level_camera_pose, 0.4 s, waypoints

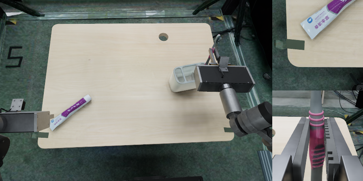R 303 592 378, 5 33 94, 100 -6 -4, 11. L -285 598 134, -2 95 30, 100 1 4, 92. Camera 807, 4 93 35, 100 -4 0
R576648344505533594600494496011 L429650283498595530600501504092

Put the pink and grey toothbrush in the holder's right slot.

R576656342505534594600494497000 L428649284497595530600501504092
